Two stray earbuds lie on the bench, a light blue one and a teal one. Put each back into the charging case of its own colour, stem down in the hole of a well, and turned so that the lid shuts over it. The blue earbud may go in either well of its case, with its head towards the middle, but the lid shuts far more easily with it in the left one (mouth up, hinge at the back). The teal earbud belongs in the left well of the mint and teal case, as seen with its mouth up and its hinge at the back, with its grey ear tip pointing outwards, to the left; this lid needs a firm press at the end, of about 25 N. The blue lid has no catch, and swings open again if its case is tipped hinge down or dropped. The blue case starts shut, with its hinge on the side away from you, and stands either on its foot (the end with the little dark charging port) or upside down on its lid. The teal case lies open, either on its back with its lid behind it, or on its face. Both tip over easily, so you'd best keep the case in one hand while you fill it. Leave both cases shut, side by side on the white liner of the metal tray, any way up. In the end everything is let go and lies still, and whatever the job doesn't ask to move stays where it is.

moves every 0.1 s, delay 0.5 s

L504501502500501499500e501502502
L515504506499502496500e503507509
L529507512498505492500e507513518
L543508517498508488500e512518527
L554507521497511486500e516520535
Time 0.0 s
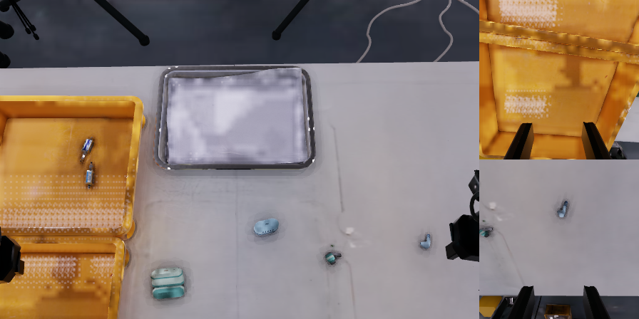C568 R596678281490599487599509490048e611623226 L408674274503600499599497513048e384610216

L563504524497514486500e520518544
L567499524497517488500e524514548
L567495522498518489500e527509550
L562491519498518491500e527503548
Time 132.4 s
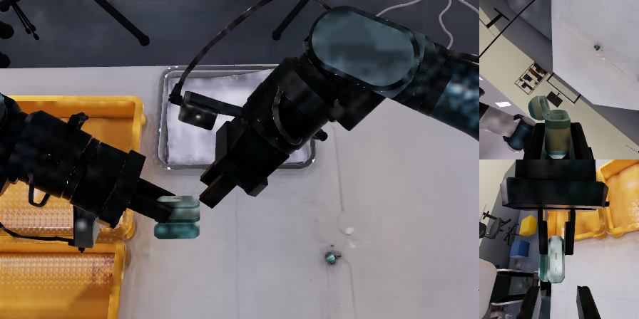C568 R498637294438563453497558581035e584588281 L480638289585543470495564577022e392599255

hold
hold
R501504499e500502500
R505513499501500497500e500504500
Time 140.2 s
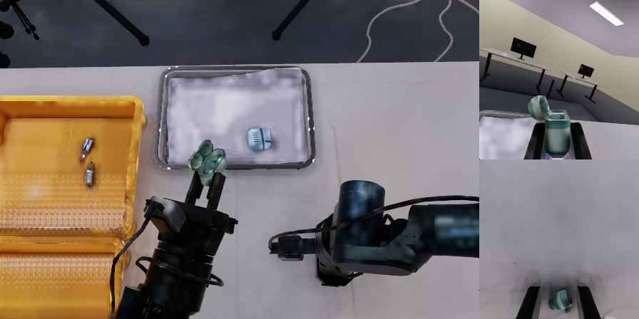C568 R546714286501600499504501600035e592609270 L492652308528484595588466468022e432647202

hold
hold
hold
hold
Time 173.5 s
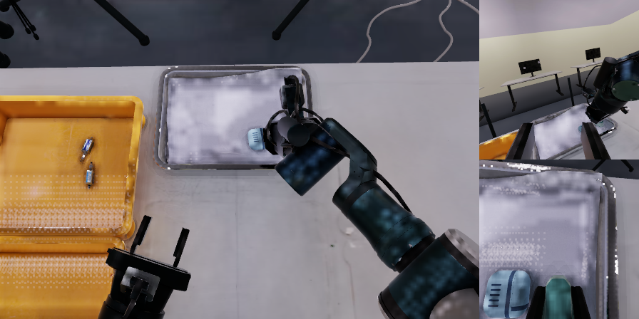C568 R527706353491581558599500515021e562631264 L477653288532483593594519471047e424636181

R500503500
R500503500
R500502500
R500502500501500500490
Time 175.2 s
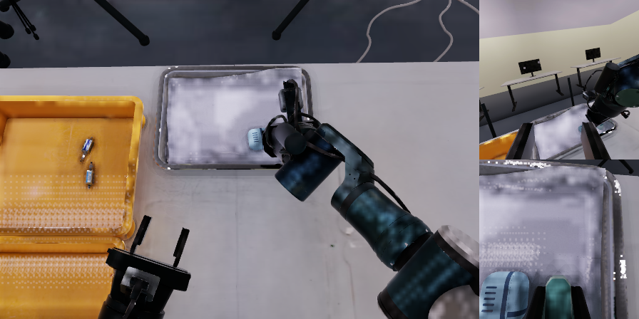C568 R527709353491580560599500515022e561631264 L477653288532483593594519471047e424636181

hold
R500494499
R500489498
R501486498
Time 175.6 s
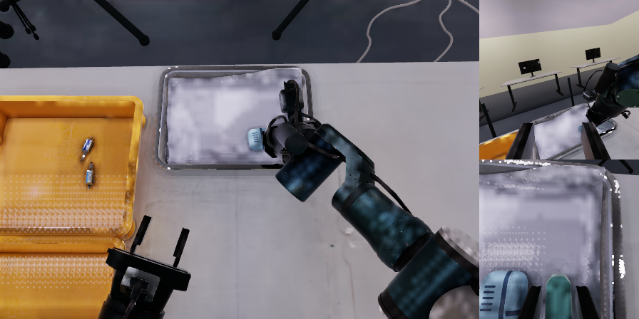C568 R527709353491580560599500515033e562631264 L477653288532483593594519471047e424636181

R501486497
R501485497
R500489498
R500495500
hold
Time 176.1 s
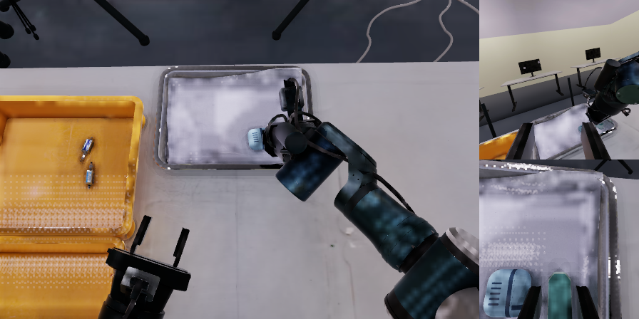C568 R527704352491580560599500515033e565631264 L477653288532483593594519471047e424636181

hold
hold
R501496499e503500499
R500487494e510501496
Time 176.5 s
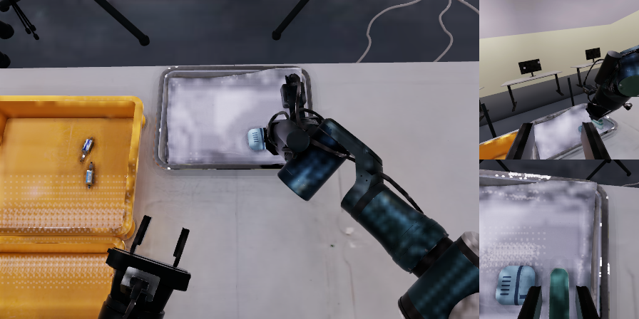C568 R527701351491580560599500515033e568631263 L477653288532483593594519471047e424636181

R500477488e517502492
R501470484e521502490
R503468481e521501489
R503471482e519500490
R502481487e512500493
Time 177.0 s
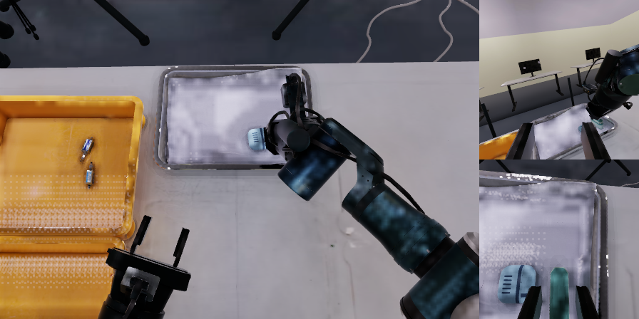C568 R527699350491580559599500514033e570631262 L477653288532483593594519471047e424636181

R501492495e505500497
hold
hold
hold
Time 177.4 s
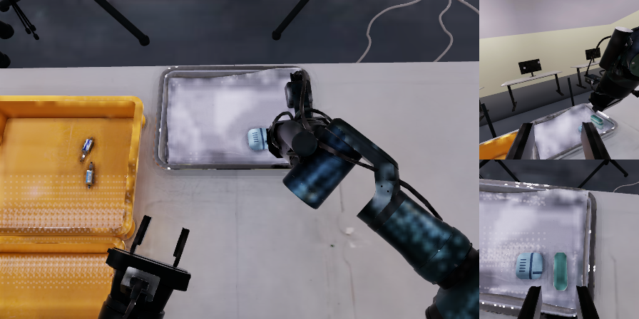C568 R528687343491580560599500515033e577632259 L477653288532483593594519471047e424636181

hold
hold
hold
hold
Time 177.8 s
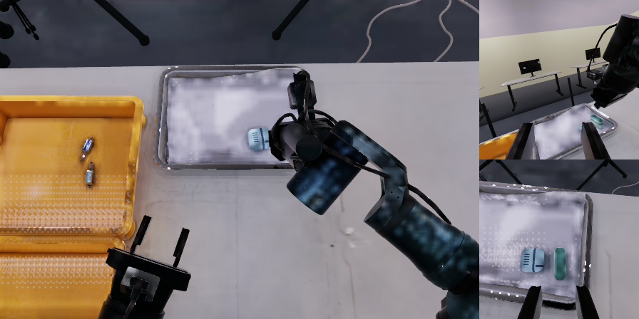C568 R528685341491580560599500515033e579632258 L477653288532483593594519471047e424636181

hold
hold
hold
hold
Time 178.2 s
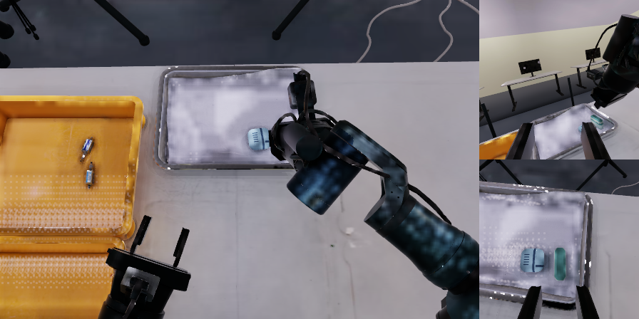C568 R529685341491580560599500515033e579632258 L477653288532483593594519471047e424636181

hold
hold
hold
hold
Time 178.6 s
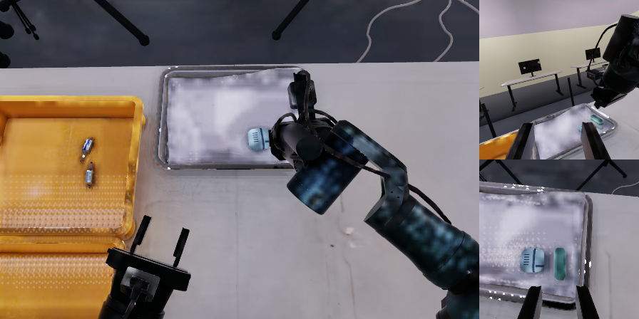C568 R529685341491580560599500515033e579632258 L477653288532483593594519471047e424636181

done
